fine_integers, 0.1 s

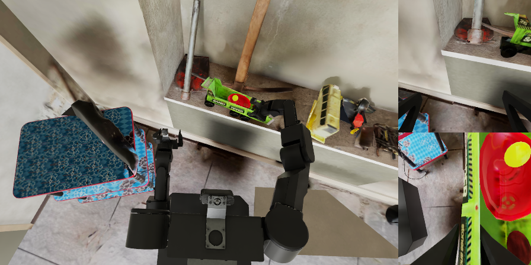R 593 -229 111, 18 57 -80, 94 -34 -3, 24. L 449 210 160, 93 -5 -36, -4 -100 4, 99. Camera 46 52 1170, 37 1 -93, 3 -100 1
59292,-22948,11072,-21846,-15252,-7020,2421,44923,21014,16025,25537,-155,17428,9921

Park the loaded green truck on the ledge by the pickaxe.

59707,-23292,10678,-22155,-15798,-6868,2310,44930,21015,16044,25545,-156,17416,9921
